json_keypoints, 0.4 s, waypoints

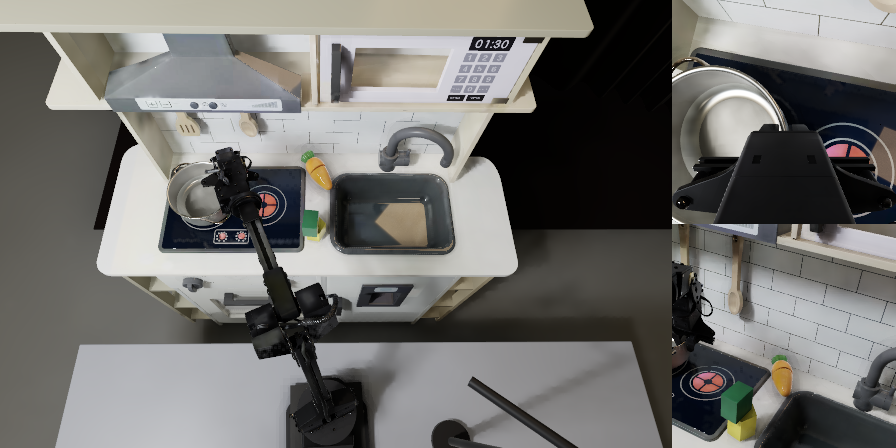R 403 166 371, 36 22 -91, 20 -97 -16, 7. Camera 1 0 1051, 41 -4 -91, -5 -100 2
{"arm": {"points": [359.7, 140.0, 479.5, 400.1, 179.5, 372.7, 405.5, 153.4, 368.5]}}

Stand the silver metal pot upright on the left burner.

{"arm": {"points": [360.0, 143.0, 470.4, 397.6, 191.4, 364.8, 407.0, 147.8, 357.8]}}
